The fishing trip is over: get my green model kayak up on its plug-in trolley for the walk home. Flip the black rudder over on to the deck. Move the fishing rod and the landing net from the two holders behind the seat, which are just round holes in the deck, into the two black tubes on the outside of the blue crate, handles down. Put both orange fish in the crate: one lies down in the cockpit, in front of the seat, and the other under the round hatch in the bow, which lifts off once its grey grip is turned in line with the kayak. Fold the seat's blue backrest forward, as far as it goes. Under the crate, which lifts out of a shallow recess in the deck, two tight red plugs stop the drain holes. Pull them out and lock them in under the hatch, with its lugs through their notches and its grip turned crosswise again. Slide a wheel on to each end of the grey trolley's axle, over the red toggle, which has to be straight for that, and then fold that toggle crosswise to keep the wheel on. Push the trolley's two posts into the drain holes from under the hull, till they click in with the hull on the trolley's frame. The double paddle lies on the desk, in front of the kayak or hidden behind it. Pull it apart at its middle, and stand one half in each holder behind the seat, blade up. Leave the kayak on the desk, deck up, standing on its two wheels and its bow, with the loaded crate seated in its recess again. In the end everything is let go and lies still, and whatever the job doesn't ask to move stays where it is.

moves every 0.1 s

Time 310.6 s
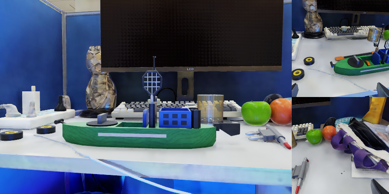C502 R587490322529512595595510470088 L442487320539508592592490462088

R488496508497495499460 L511504509498505503485
R476492517494490499460 L521508518496510506485
R476485517497491499460 L522502517498511505490
R480487515499491498460 L523494518501512505482
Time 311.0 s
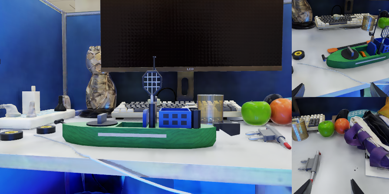C502 R579491327519521596598507479035 L448492325547518586588491453070

R481497514496490498460 L527497521500513506484
R484498511497490498474 L522499517500511506491
R479499514497489498493 L523498518501511506483
R475503517496488498500 L526500521499513506484
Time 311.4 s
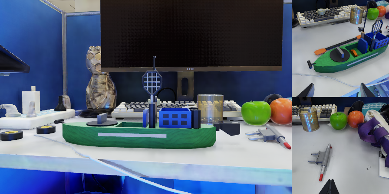C502 R573494332507529595600504491000 L456494332558527577581495441048

R479502515497490499500 L522501517499511505490
R479501516498489499500 L523502517499512505483
R475503519497488499500 L527505520498513507484
R477501516498489499500 L522503517498511506490
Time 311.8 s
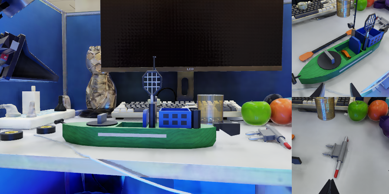C502 R565499337495538592600503504000 L465496339566534567572497430027

R476501517498488499500 L511501507500506503500
R473505520496486498500 L504500500
R469511521494484498500 L502499499
R472511519495485499500 L502499499
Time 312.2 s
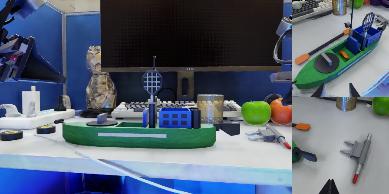C502 R556505343481547586598502520000 L466496340567536565570498428026

R480506514498489499500 L502499499
R485506511500493500500 L502499499
R488507509501495500500
R489507508501495500500
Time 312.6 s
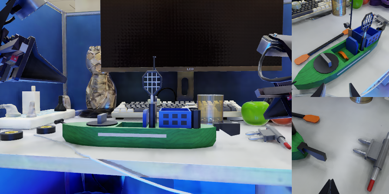C502 R551511346475551582596503528000 L466496340568536564569498428026

R490503508502496500500
R491501508502497500500
R492500507502497500500
R494500507502497500500
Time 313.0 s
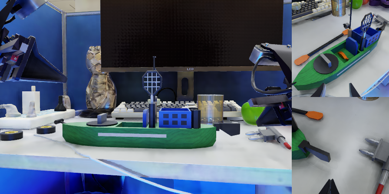C502 R549514347473552581595503531000 L466496340568535564569499428026

R494500506501497500500
R493500506
R494499506
R496497504
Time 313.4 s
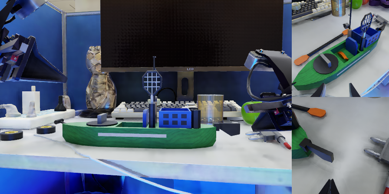C502 R547516348471553580595503532000 L466496340568535564569499428026

R498495504
R498495504
R498495503
R498495503
R498495503
R498495503
R498495503
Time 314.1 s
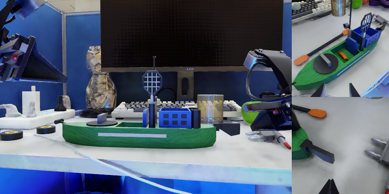C502 R547516348471553580594503533000 L466496340568535564569499428026

R499496503
R500497502
R500498501
hold
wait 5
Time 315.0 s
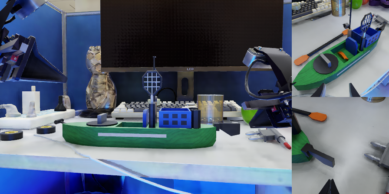C502 R547515349470551581594503533000 L466496340568535564569499428026

hold
R498506506500499500500
R496512512
R494514515
R493512516501498500500
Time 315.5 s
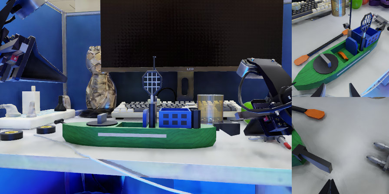C502 R546519353471552580594502533000 L466496340568535564569499428026

R493512516
R493513515501498501500
R493498509
R495483503
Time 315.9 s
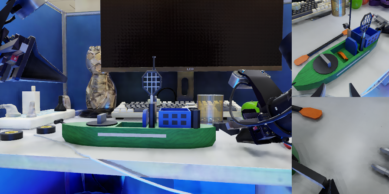C502 R544522358470552580594502534000 L466496340568535564569499428026

R494474501
R492474501
R488477500
R486480500
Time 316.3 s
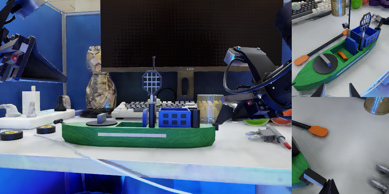C502 R542512359469551581594501535000 L466496340568535564569499428026

R483485500
R481489500
R479495499
R480499499
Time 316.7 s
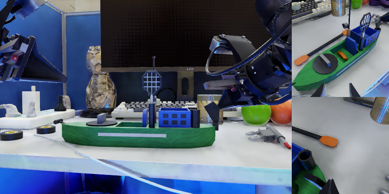C502 R535507359469551581594501535000 L466496340568535564569499428026

R483502500
R490502500
R492503499
R492504500
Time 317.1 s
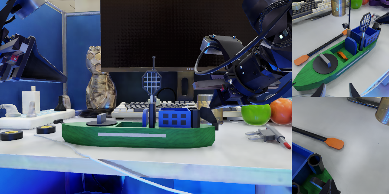C502 R532508360469551580594501535000 L466496340568535564569499428026

R490505500
R491505500
R491505500
R491504500
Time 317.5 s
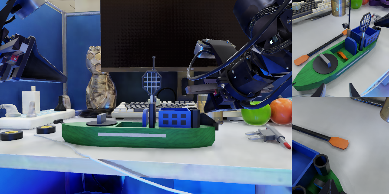C502 R529509360470551580594501535000 L466496340568535564569499428026

R493502500
R495502499
R497502498
R497502498
R497503498
R497502498
R497502498
R497502498
R497503498
R497503498
R497502498
R497502498
R497502498
R500493490
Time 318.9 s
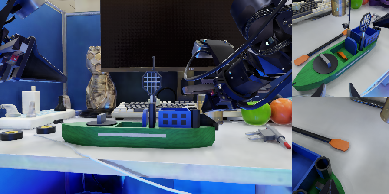C502 R528509360470551581594501535000 L466496340568535564569499428026

R503484483
R499482480499502500514
R494486482498506499506
R482494485496512499507
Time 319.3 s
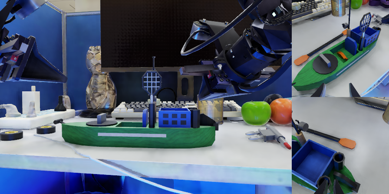C502 R525502353470552580594502533007 L466496340568535564569499428026

R474496490496517499500
R481499495497514499500
R485501495497515499507
R484500496498515499506
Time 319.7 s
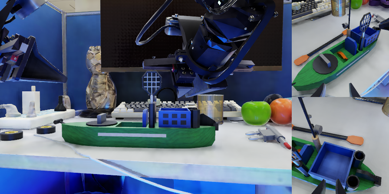C502 R515501350483555582598502519014 L466496340568535564569499428026

R480499494498514499500
R493500497499510499500
R496500498499509499507
R494500499499509498507
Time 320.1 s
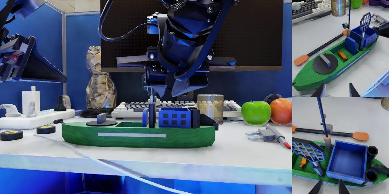C502 R509501349492557582600502508020 L466496340568535564569499428026

R491499498499508499500
R496500498500507499500
R498499499500507498500
R498499499500506498500
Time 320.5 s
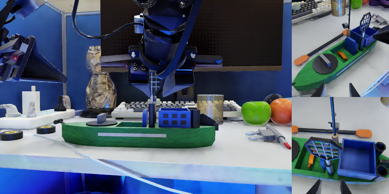C502 R505501348497558581600502502022 L466496340568535564569499428026

R498499499500506498500
R498499499500506498500
R499499499500505499500
R502499500501504499500
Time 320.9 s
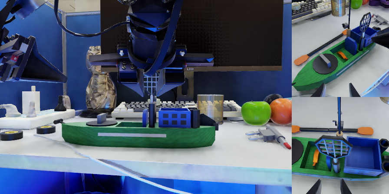C502 R502501347500559581600502499022 L466496340568535564569499428026

R504499501501503498500
R504499501502502498500
R504498501502502498500
R505498502
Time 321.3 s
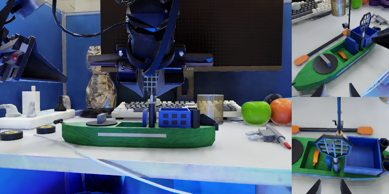C502 R502501347500559581600502498022 L466496340568535564569499428026

R505499502
R504499502
R505499502
R505499502
R505498502
R504498502
R504498502
R505498502
R505504509501502499500
R505508514502503499500
R504509516501502499500
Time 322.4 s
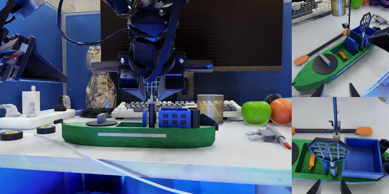C502 R503504350502559581600502496022 L466496340568535564569499428026

R503506514
R502502510
R502503508
R502504508
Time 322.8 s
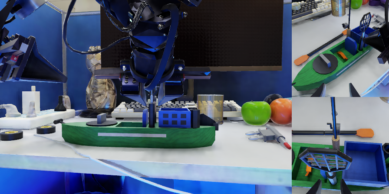C502 R503506353502559581600502496022 L466496340568535564569499428026

R502504508
R502503508
R502503508
R502503507
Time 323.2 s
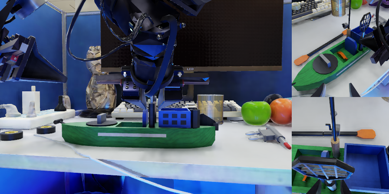C502 R503507355502559581600502496022 L466496340568535564569499428026

R502501505501501499479
R503501503501501498479
R503500502501501499490
R503499502501501499491
R503499502501502499491
R504500502
R504500502
R503499502
R504500502
R504500502
R503500502
R503500502
R503500502
R503499502
R503499502
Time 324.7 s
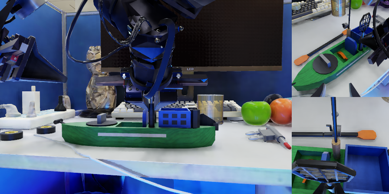C502 R503508355502559581600501496010 L466496340568535564569499428026

R503499502
R504500502
R503500502
R503482502
R502464502501500499491
R502450501
R501448500501500500491
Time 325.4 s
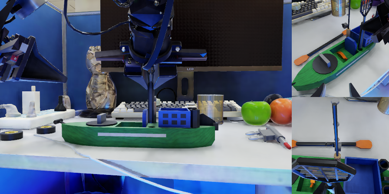C502 R503495356502558581600502496010 L466496340568535564569499428026

R508460502
R516472503498500499491
R527488508
R532496512
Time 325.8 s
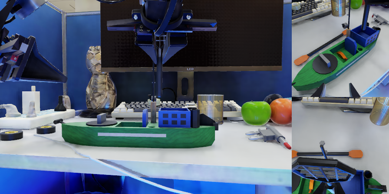C502 R509486359502559581600503495010 L466496340568535564569499428026

R522501509
R517500507
R515500507
R518499508
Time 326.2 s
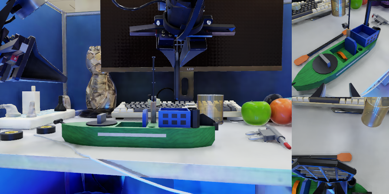C502 R517487362503560580600502495010 L466496340568535564569499428026

R515499507
R507498503
R506499503
R506501503500499500491
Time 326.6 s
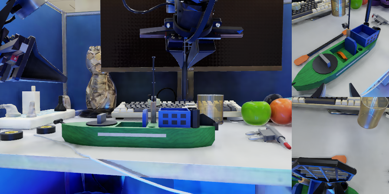C502 R520488364502560580600502495010 L466496340568535564569499428026

R508501503
R507501502
R507501502
R507500503
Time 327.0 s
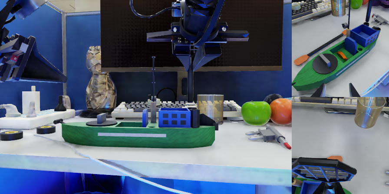C502 R523489365503560580600502495010 L466496340568535564569499428026

R505499503
R502498501
hold
hold
R500498500
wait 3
R500502499501500500491
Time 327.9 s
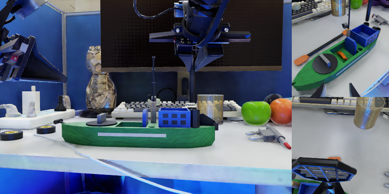C502 R524489365502560580600502496010 L466496340568535564569499428026

R500505498503500500491
R500504499
hold
R500500501
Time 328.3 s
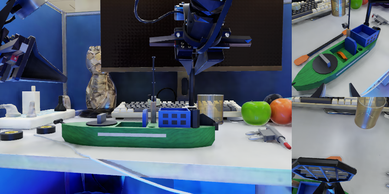C502 R524491365501558581600503496010 L466496340568535564569499428026

R501504500
R501506500
R500507500
R500508500
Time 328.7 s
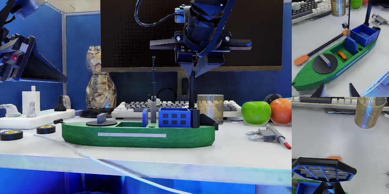C502 R524492365502558582600503496010 L466496340568535564569499428026

R500509500
R500506500
R500503500
hold
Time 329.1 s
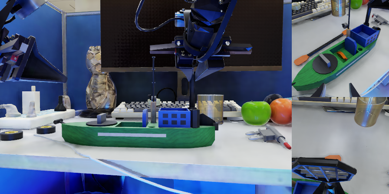C502 R524494365502558582600502496010 L466496340568535564569499428026

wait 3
R500506500
R500510500
R500513500
R500512501
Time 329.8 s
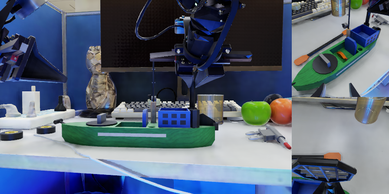C502 R524497365502558581600502496010 L466496340568535564569499428026

R500507501501500500515
R500502501501500500515
R500500500500500500512
hold
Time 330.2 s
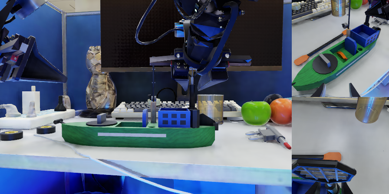C502 R524499365502557582600502496024 L466496340568535564569499428026

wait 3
R499493491
R499485482
R484483485498498500500
R475490492496497499500
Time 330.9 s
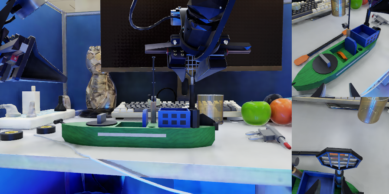C502 R520494361500558581600502499024 L466496340568535564569499428026

R476496497495497499500
R481500499496498499500
R483500502497498500500
R483500502497498500500
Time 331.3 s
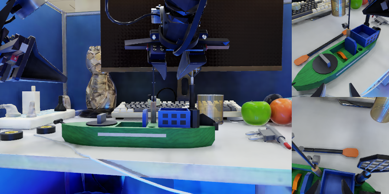C502 R512493361498562578600501502024 L466496340568535564569499428026

R485500501497498500500
R487500500497498500500
R489500500
R491500501
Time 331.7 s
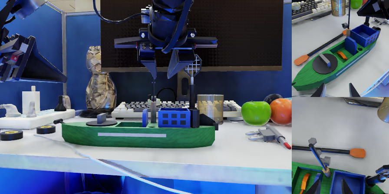C502 R508493362497564577600500504024 L466496340568535564569499428026

R491500500498499500500
R491500500
R492500500
R495501500
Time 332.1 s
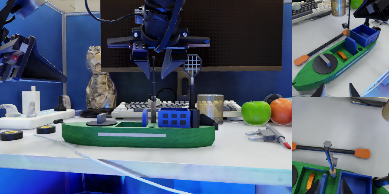C502 R505493362496565576600500505024 L466496340568535564569499428026

R498500500
hold
hold
R498505506499499501500
R498510510
